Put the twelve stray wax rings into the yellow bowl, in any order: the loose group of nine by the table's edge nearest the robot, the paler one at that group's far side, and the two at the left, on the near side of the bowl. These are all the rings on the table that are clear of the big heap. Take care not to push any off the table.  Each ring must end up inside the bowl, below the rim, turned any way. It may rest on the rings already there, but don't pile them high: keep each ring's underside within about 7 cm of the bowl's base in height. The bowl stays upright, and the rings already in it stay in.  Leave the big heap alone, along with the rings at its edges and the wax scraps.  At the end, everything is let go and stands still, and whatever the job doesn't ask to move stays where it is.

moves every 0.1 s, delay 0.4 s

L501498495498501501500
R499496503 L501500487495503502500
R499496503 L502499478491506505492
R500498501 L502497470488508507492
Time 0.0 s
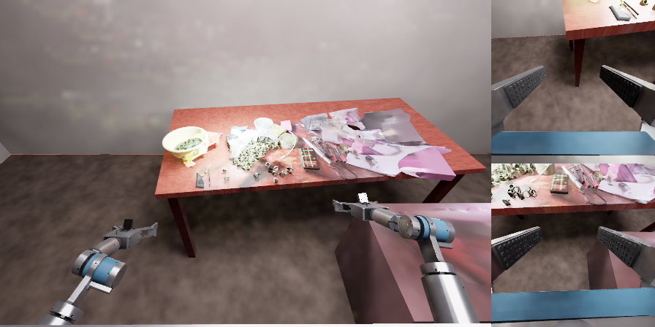C544 R599688392499568574600499503092e606639248 L399703374498568573600504499092e395642229 E500543

R500498501 L503494461485510508486
L504491455483512509491
L504491451481514508485
L503490449479515508490
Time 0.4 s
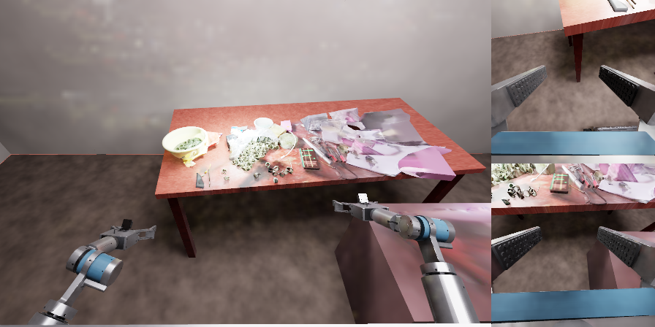C544 R599688392499568574600499503092e606639248 L400701368498574568599509493087e391641230 E500543

L504488450480516507485
L503489448480517506491
L503489450480517505486
L502489452481516504491
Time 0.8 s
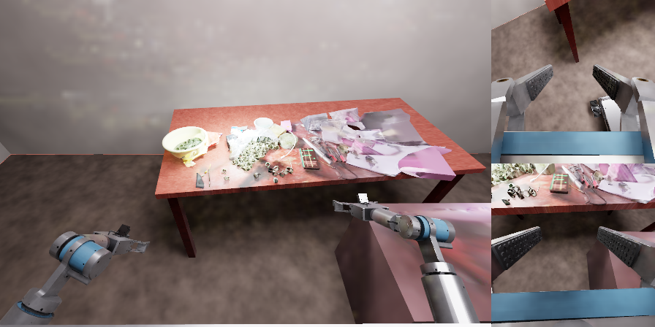C544 R599688392499568574600499503092e606639248 L402697349499589546594516471069e382639235 E500543

L502490461485513502489e500495518
L500493467487511501494e503497514
L500496477490508501495
L500498485493505501500
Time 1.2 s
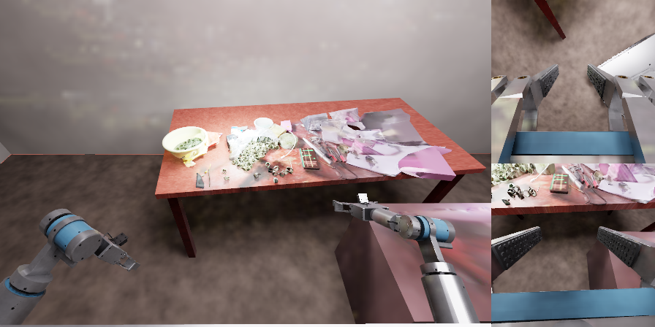C544 R599688392499568574600499503092e606639248 L405691328501598519582511444051e376635247 E500543

L499500491496503500500
L499501496
L499501497
L498501497
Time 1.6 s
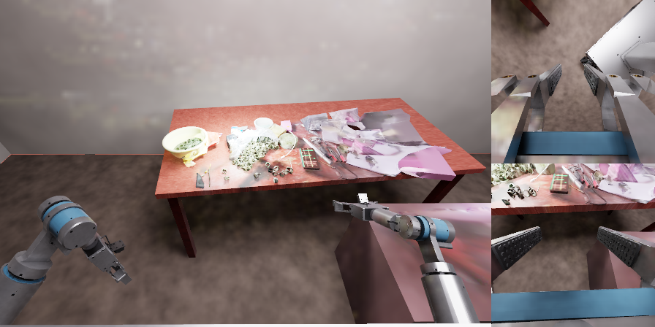C544 R599688392499568574600499503092e606639248 L405688317500600503573502431042e376634252 E500543

L498501497
L499501497
L499501498
hold
hold
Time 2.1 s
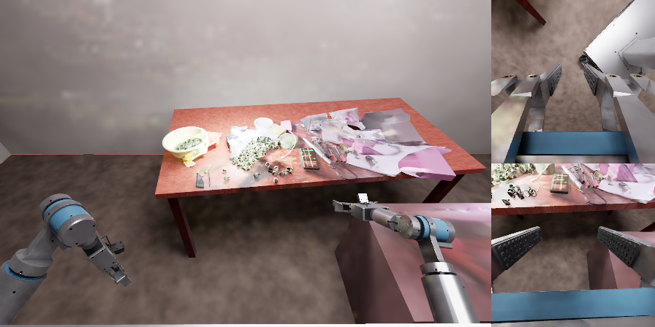C544 R599688392499568574600499503092e606639248 L406688316501600501571500430041e376634253 E500543

B505499497
B510498495
B514497494
B518495493
B518495493
B519494493
B519494493
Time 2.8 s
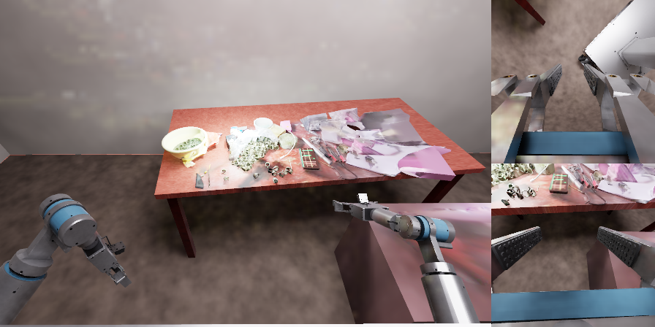C544 R599688392499568574600499503092e606639248 L406688316501600501571500429041e376634254 E500543

B519494493
B519494493
B519495492
B519495492
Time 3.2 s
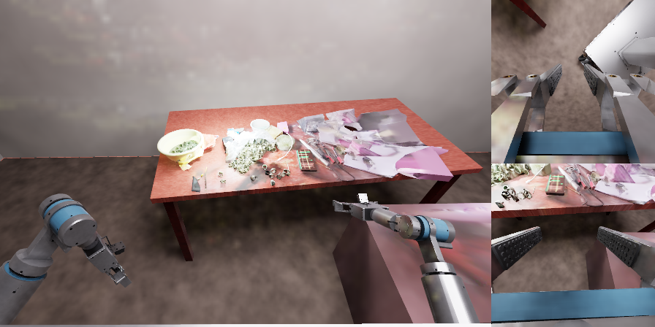C543 R601691394500568574600499501092e605642251 L406691322501600501570500428041e375636260 E500543

B519495492
B519495492
B519494493
B518494493
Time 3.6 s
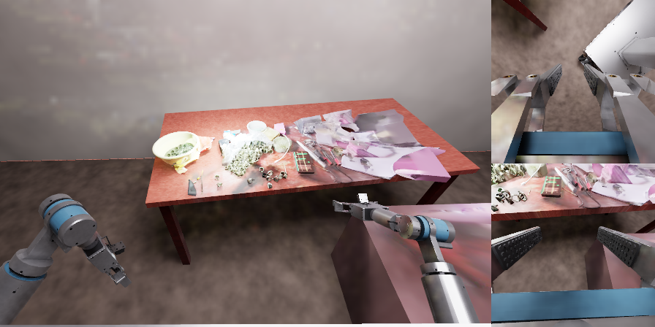C544 R602695395500568574600499501092e606647252 L407695322501600501570500428041e376641261 E500543

B518494493
B518494493
B519495493
B519495492
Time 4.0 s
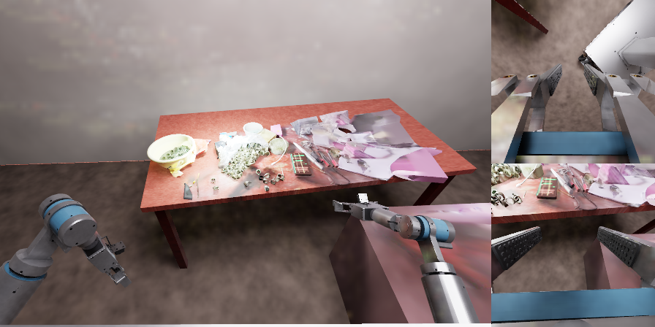C543 R600690396499568574600499502092e606641253 L407690321501600501570500429041e376635259 E500543

B519495492
B519495492
B519494493
B519494493
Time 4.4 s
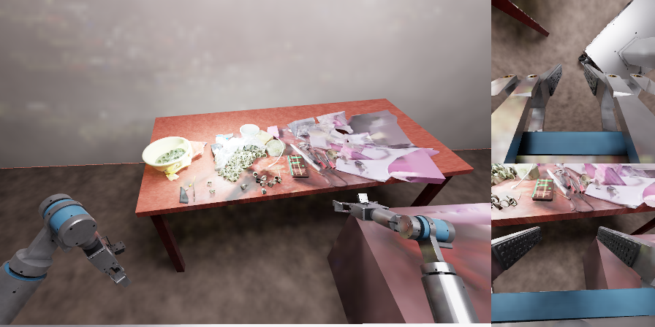C543 R601688396500568574600499501092e605639252 L406688323501600501570500428041e376633261 E500543

B519494493
B519495493
B519495492
B519495492
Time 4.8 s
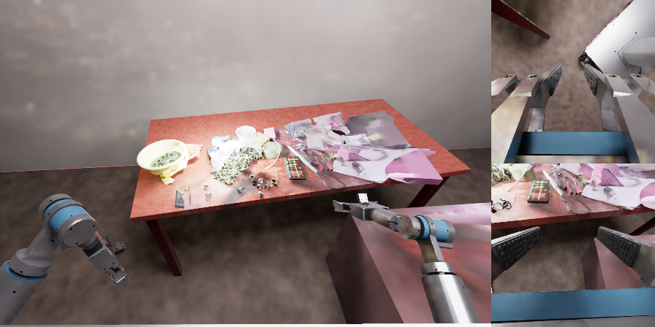C544 R599689398499568574600499503092e605640254 L405689321501600501571500430041e375634259 E500543

B519495492
B519494492
B519494493
B519494493
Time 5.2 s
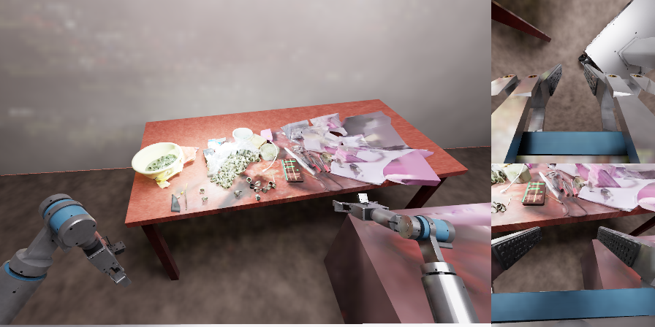C543 R601690396499568574600499502092e607641252 L407690321501600501570500429041e377635259 E500543

B519495493
B519495493
B518495492
B518495492
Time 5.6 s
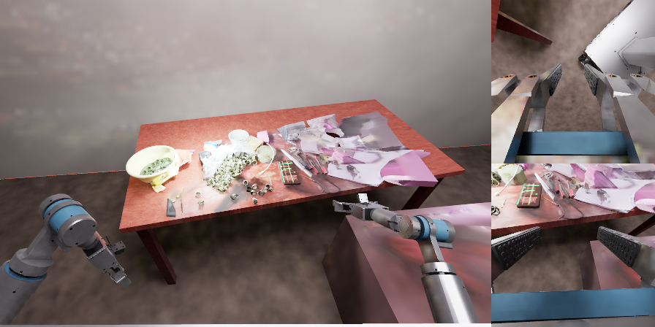C543 R601690397499568574600499502092e608641253 L408690321501600501571500429041e378636259 E500543

B518494492
B519494492
B519494493
B519495493
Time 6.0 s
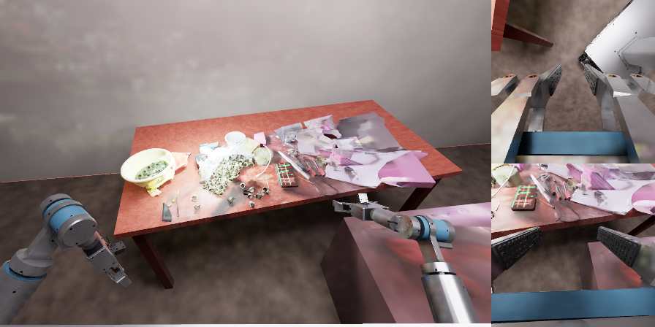C543 R603689398499568574600499502092e608640254 L409689323501600501570500429041e379634261 E500543

B519495493
B519495493
B519495493
B519494492
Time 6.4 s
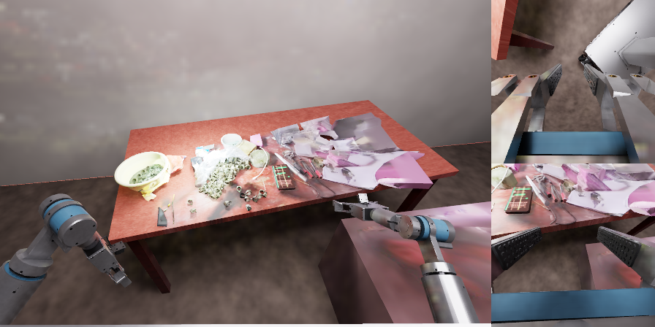C543 R601692395500568574600499501092e606643251 L407692322501600501570500428041e376638260 E500543

B519494492
B519494492
B519495492
B519495493
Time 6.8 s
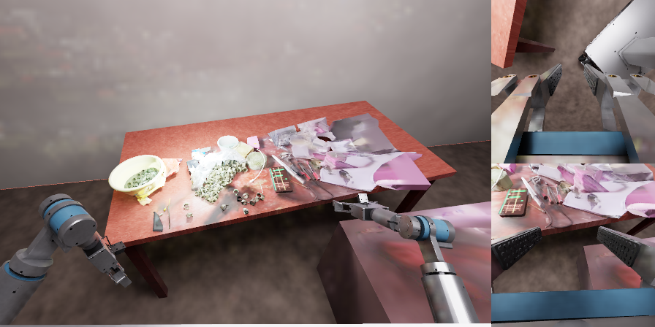C543 R599688398499568574600499502092e605639254 L405688323501600501570500429041e375633261 E500543

B519495493
B519495493
B519495493
B519495492
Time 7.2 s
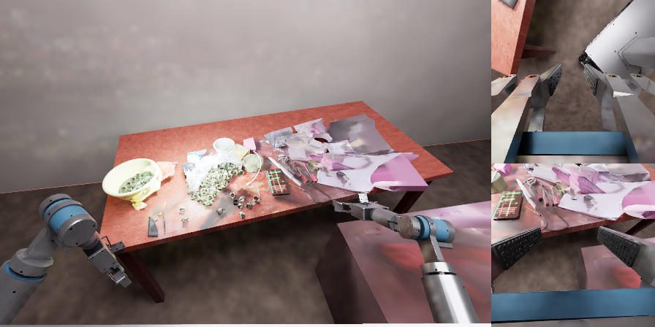C544 R600692395500568574600499501092e604643252 L406692323501600501570500428041e375637261 E500543

B519494492
B519494492
B519494493
B519495493
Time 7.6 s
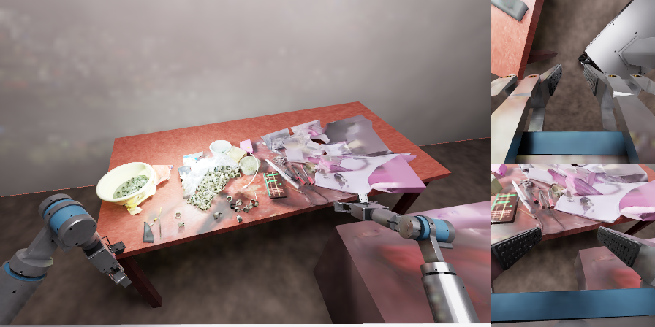C544 R605692397498568574600499503092e612643253 L412692320501600501571500430041e382638257 E500543

B519495493
B519495493
B519495492
B519495492
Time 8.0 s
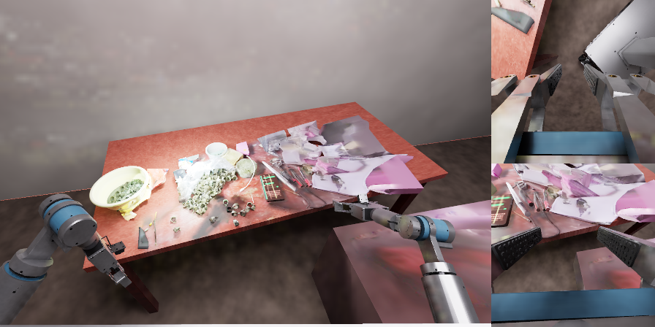C543 R601691392499568574600499502092e606642249 L407691318501600501570500429041e377637256 E500543

B519495492
B519495493
B519494493
B519494493
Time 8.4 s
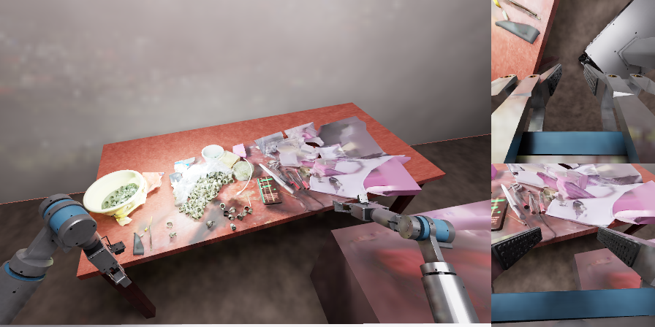C543 R599690395499568574600499502092e605641251 L405690320501600501570500429041e375635258 E500543

B519494493
B519495492
B519495492
B519495492
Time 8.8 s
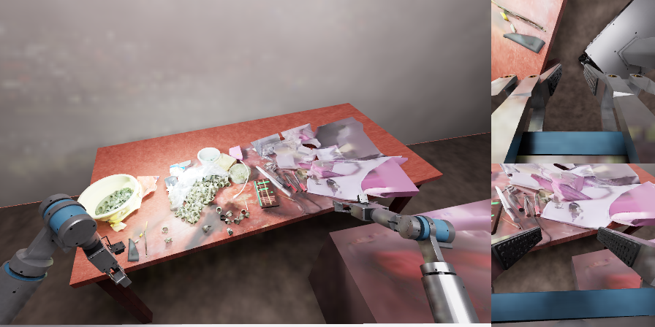C543 R601688396499568574600499502092e606640252 L407688321501600501571500429041e377634259 E500543

B519495493
B519495493
B519495493
B519495492
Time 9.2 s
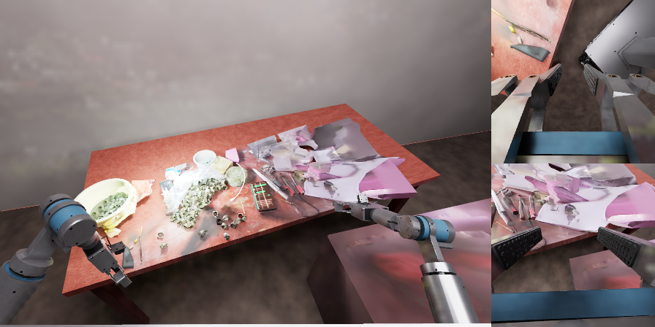C543 R600688397500568574600499501092e604639254 L405688325501600501570500428041e374634263 E500543

B519494492
B519494492
B519494492
B519495493
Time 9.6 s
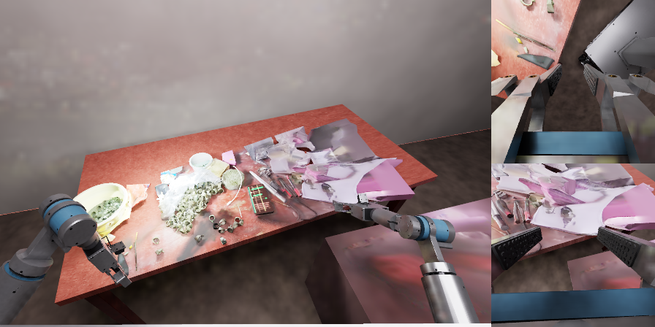C543 R598688395499568574600499502092e603639252 L404688321501600501571500429041e373633259 E500543

B519495493
B519495493
B519495493
B519495492
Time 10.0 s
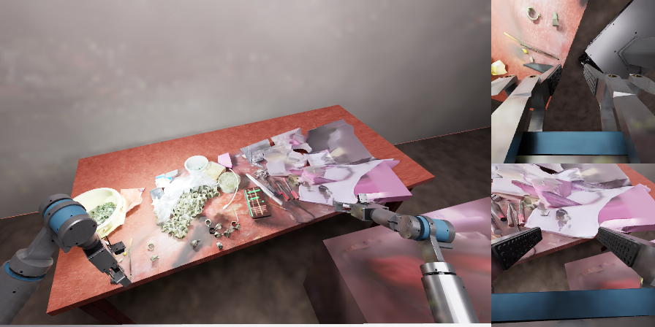C543 R600691393499568574600499502092e606642249 L406690318501600501570500429041e376636256 E500543

B519495493
B519495492
B519495492
B519495493
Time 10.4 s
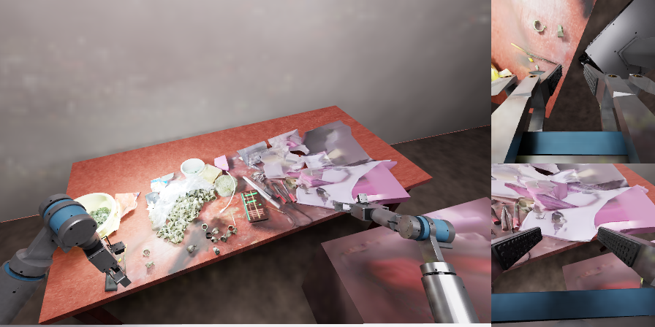C544 R601694397499568574600499502092e607645253 L407694322501600501570500429041e377639260 E500543

B519495493
B519495493
B519495493
B519494492
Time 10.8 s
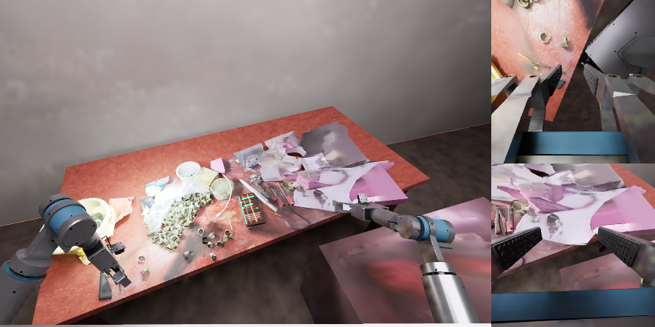C543 R602688396500568574600499502092e607639252 L408688322501600501570500429041e377633260 E500543

B519494492
B519494492
B520495493
B515496495
